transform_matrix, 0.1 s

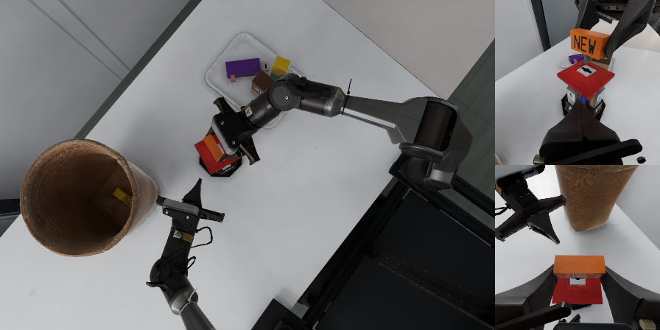R 454 10 185, 25 70 -66, 94 -35 -1, 60. L 435 110 136, 38 -84 -38, -91 -41 -2, 0. Camera 335 44 938, 5 -6 -100, -77 -64 0
right matrix: 0.236 0.938 0.253 0.454 0.620 -0.346 0.704 0.010 0.748 -0.009 -0.663 0.185; gripper: 0.060
left matrix: 0.138 -0.913 0.383 0.435 -0.354 -0.407 -0.842 0.110 0.925 -0.019 -0.379 0.136; gripper: 0.000

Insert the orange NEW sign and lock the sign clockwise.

right matrix: 0.232 0.938 0.256 0.452 0.618 -0.346 0.706 0.009 0.751 -0.006 -0.660 0.185; gripper: 0.019
left matrix: 0.138 -0.914 0.382 0.435 -0.355 -0.406 -0.842 0.111 0.925 -0.020 -0.381 0.136
